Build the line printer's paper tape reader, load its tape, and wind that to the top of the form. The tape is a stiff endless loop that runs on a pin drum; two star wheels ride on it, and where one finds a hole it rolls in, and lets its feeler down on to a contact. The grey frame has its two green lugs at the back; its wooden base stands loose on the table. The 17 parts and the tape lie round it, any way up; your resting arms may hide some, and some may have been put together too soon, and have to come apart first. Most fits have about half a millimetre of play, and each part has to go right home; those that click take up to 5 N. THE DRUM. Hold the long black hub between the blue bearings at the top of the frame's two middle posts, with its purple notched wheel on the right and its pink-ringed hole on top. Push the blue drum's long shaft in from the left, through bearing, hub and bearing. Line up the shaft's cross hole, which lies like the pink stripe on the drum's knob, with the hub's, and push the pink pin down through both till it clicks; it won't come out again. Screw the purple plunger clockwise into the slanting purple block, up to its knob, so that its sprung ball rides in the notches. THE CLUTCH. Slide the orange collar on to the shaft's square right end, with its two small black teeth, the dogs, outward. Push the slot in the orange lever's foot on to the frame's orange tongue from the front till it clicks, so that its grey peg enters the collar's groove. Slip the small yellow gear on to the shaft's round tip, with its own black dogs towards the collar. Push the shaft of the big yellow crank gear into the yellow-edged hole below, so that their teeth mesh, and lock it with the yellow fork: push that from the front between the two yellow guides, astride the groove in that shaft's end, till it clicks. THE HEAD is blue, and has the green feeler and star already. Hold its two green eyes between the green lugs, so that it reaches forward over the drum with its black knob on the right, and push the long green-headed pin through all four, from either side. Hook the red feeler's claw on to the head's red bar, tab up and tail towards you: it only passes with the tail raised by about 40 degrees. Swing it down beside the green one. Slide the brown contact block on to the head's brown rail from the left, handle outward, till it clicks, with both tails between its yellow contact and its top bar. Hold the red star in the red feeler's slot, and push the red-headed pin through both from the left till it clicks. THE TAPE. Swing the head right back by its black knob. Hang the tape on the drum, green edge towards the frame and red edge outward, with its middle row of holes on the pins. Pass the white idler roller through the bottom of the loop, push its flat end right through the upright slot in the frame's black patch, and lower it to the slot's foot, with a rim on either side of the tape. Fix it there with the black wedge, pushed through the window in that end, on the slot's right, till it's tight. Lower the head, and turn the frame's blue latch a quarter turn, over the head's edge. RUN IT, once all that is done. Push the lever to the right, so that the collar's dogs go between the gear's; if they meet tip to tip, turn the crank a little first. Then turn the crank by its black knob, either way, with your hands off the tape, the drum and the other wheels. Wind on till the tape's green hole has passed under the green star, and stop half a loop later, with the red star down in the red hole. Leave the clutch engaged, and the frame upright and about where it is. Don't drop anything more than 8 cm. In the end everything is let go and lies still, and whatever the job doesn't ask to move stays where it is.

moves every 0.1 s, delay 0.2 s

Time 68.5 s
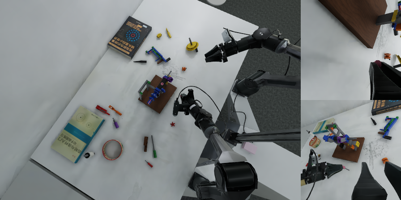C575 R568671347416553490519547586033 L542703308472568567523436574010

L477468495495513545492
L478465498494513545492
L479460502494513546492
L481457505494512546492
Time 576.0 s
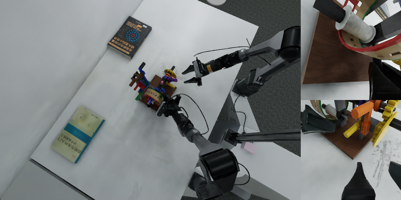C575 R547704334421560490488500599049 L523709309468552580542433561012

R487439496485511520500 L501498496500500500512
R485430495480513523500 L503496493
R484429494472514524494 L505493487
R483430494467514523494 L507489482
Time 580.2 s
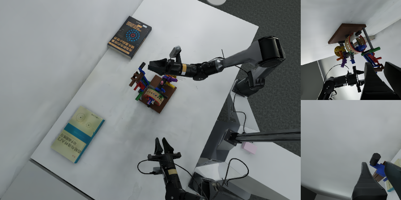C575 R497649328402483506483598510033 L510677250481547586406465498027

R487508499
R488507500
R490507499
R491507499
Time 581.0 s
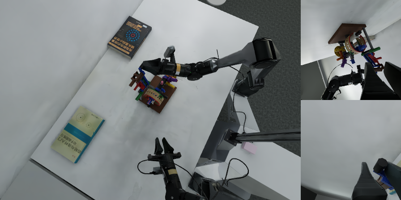C575 R491649327402483505484598510033 L510677250481547586406465498027

R498508500500500498473
R498508500500500498473
R498505500500500498486
R499502500500500499492
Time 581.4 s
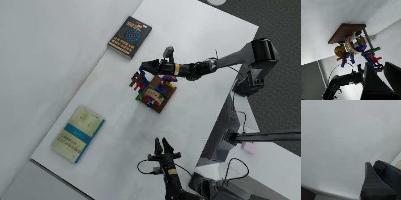C575 R490651327401484505485598510015 L510677250481547586406465498027

R499502500500500499492
R499502499500500499492
hold
R500502500
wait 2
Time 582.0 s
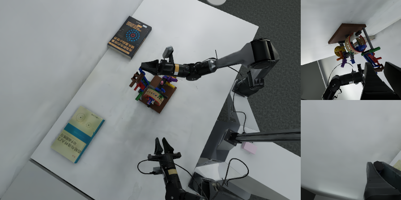C575 R490651327401485505485598510015 L510677250481547586406465498027

hold
R505500497
R509499494
R519498489
R527498484
R532500481
R533502480
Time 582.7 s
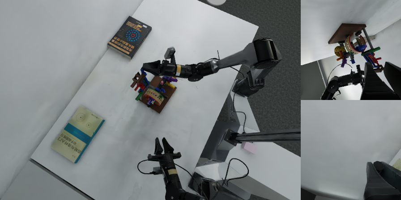C575 R494650325401485505486599509015 L510677250481547586406465498027

R531506481498500496490
R529508482496500493490
R526510484493500489490
R524511486492500486490
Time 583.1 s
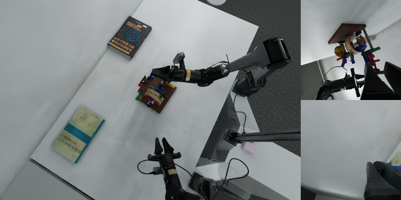C575 R505651318401489506490599506015 L510677250481547586406465498027

R524515485493500488490
R526518485495500492490
R524518487494500490490
R521518488492500487490
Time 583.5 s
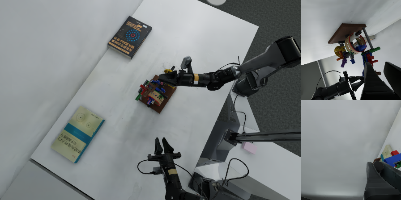C575 R511655313400501506501600499015 L510677250481547586406465498027

R518518490490500484490
R517519491488500482490
R517522492490500484490
R517523492491500486490
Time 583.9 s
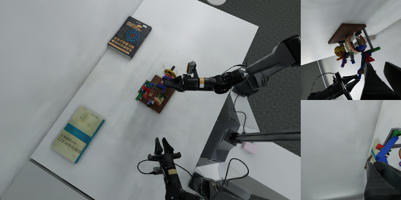C575 R517661309402518505517598488015 L510677250481547586406465498027

R516526492494500492490
R516531492497500496490
R514533494
R510530496
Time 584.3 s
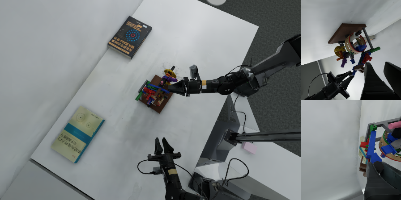C575 R523672305405532502531593480015 L510677250481547586406465498027

R507520498501501503490
R505517499
R504516500
R503517501
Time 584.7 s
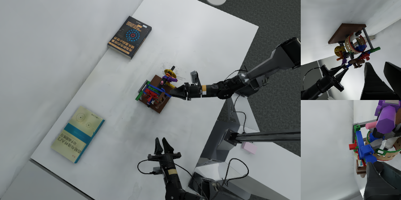C575 R524678304405531503529593480015 L510677250481547586406465498027

R503515501
R503512501
R502508501
R502508501
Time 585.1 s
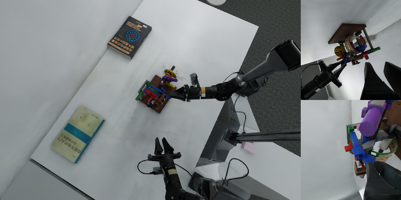C575 R525683304405530503529594480015 L510677250481547586406465498027

R502509501
R502509501
R502509501
R502506501
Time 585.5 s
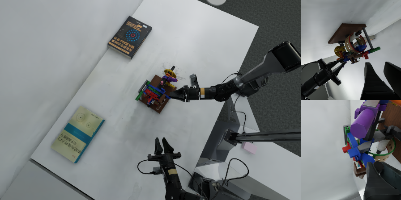C575 R525686304405530504529594480015 L510677250481547586406465498027

R502504501
R503502501
R503502501
R503502501
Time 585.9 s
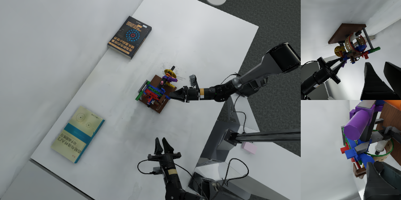C575 R525686304405530504529594480015 L510677250481547586406465498027

R503502501
R502503501
R502504501
R502504501
R502504501
